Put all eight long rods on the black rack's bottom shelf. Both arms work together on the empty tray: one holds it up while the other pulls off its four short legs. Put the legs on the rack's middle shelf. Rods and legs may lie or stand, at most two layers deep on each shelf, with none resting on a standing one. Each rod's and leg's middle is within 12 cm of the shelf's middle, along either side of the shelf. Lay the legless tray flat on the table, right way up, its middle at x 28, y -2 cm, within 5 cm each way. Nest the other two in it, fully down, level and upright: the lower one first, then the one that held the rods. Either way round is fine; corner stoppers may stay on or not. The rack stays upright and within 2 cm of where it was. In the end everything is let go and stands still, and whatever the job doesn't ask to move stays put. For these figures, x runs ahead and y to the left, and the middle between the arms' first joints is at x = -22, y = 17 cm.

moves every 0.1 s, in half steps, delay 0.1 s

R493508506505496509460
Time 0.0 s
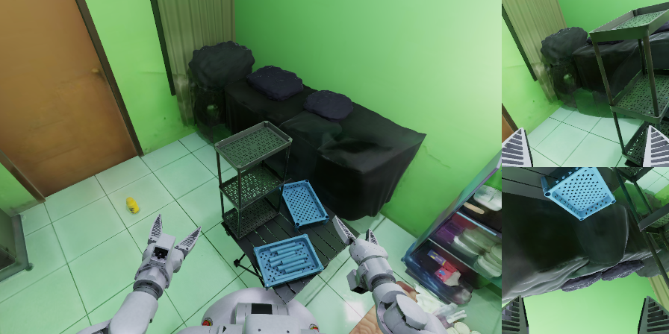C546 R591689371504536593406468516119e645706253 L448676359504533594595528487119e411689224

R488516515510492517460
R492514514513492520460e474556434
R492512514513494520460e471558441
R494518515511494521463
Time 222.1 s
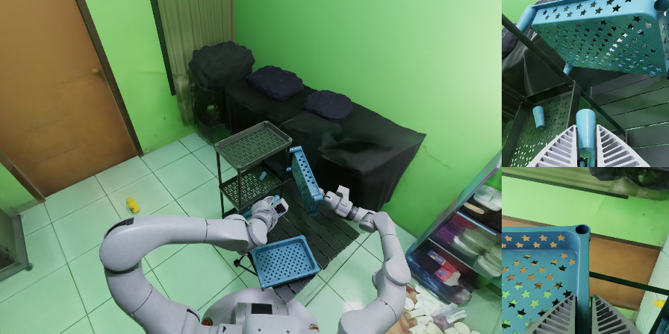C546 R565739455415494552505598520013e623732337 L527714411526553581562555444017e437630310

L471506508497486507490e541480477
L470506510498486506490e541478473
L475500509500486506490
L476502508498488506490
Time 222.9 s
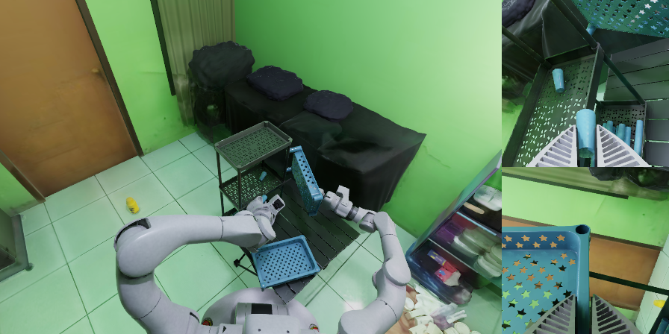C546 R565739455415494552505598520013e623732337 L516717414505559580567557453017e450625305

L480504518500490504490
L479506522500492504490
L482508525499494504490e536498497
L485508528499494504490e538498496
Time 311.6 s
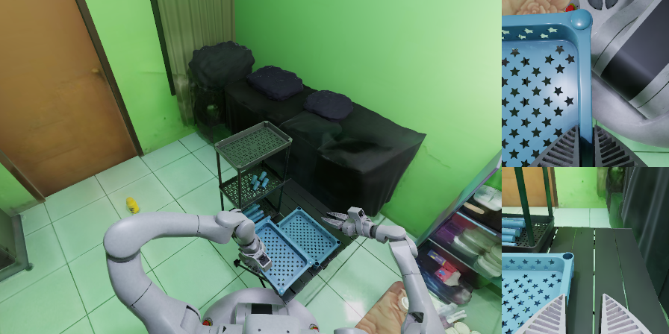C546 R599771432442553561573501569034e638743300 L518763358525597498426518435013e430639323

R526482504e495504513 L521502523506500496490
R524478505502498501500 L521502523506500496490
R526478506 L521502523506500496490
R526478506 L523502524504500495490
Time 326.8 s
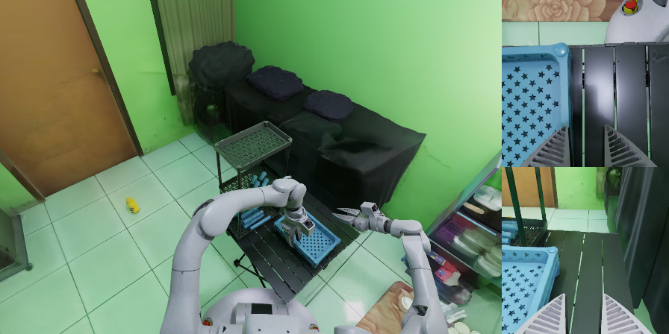C546 R610764433441553560571500570034e639739304 L555764390516598490425506435033e480654346

hold
hold
hold
hold
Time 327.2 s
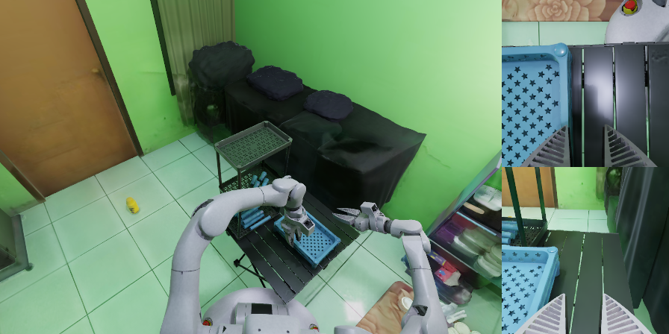C546 R610764433441553560571500570034e639739304 L555764390516598490425506434033e479653346

hold
hold
hold
hold
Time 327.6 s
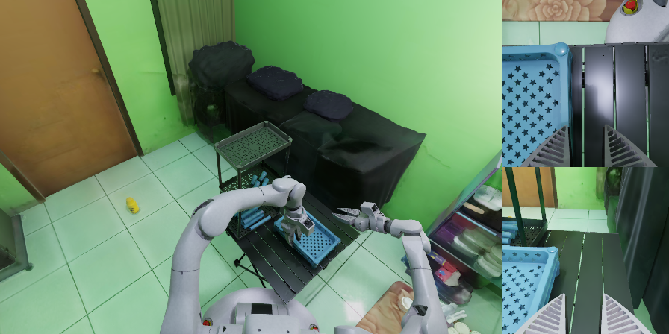C546 R610764433441553560571500570034e639739304 L555764391516598491425506434033e479653346

hold
hold
hold
hold
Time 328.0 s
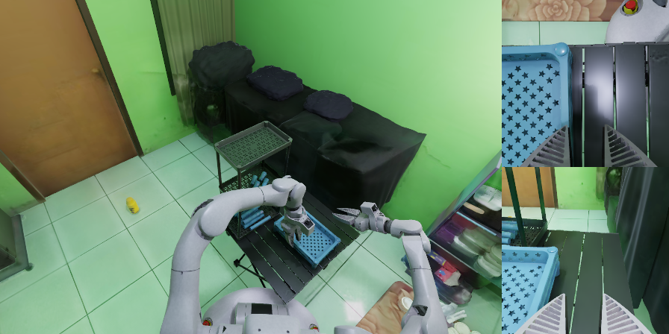C546 R610764433441553560571500570034e639739304 L555764391516598491425506434033e479653346

done
